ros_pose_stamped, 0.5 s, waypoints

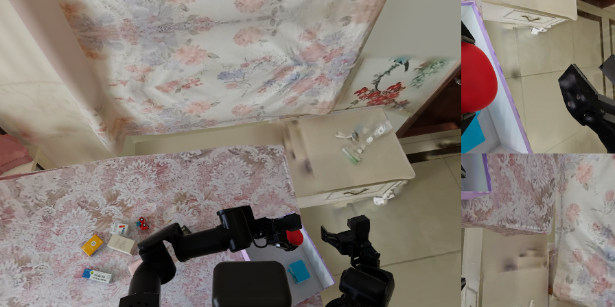R 348 -334 235, 77 22 -60, 25 -97 -4, 94. L 321 -195 180, 4 -71 -70, -100 -6 0, 66. Camera 24 41 1359, 47 -1 -88, 0 -100 1
right_pose: {position: {x: 0.3484, y: -0.3337, z: 0.2349}, orientation: {x: -0.890, y: -0.102, z: -0.439, w: 0.074}}
right_gripper: {position: 0.0940}
left_pose: {position: {x: 0.3210, y: -0.1951, z: 0.1797}, orientation: {x: 0.670, y: -0.634, z: 0.280, w: 0.266}}
left_gripper: {position: 0.0665}

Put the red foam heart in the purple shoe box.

right_gripper: {position: 0.0942}
left_pose: {position: {x: 0.3031, y: -0.1895, z: 0.0365}, orientation: {x: 0.691, y: -0.655, z: 0.220, w: 0.212}}
left_gripper: {position: 0.0524}
